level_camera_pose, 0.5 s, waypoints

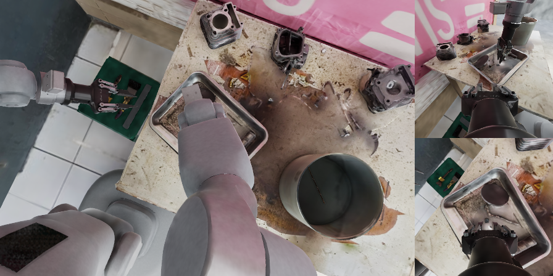R -19 832 111, -2 100 9, 96 0 27, 30. L -218 769 182, 74 67 3, 4 0 -100, 29. Camera 876, 0 100 9, 100 0 0
R495708278498600509596500527030 L446692296574567503504500400029

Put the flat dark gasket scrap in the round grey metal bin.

R495715278498600509596500527029 L446692296574567502503500400031
